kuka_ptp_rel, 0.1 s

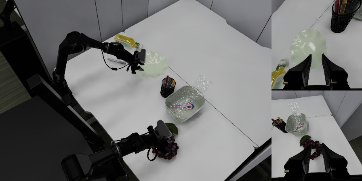R joints -3 53 -27 -2 22 2, 264 -329 219, 76 -6 -65, -10 -100 -2, 31. L joints -19 112 -72 3 17 26, 470 156 114, 57 -18 -80, -64 -71 -29, 32. Camera -105 -611 1259, 32 46 -83, 82 -57 0

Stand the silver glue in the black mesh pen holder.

R: GRIP(32.3)
L: PTP_REL {A1 1.09, A2 0.53, A3 -1.18, A4 -0.49, A5 3.25, A6 1.65}
L: GRIP(32.2)
